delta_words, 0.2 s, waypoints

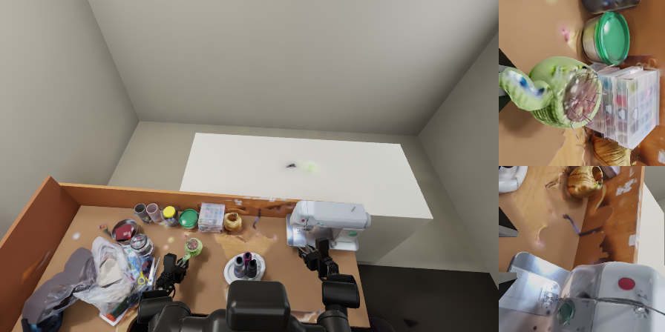R 276 1132 413, -33 62 71, 94 13 33, 34. L -292 1251 392, 25 61 75, 96 -7 -26, 14. Camera 1329, 2 78 63, 100 -2 0

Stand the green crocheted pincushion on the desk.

R left 50 down 9 away 9 tipnear 1 ccw 1 tipleft 1 close 1 L right 3 down 31 near 5 tipnear 1 tipright 1 close 14
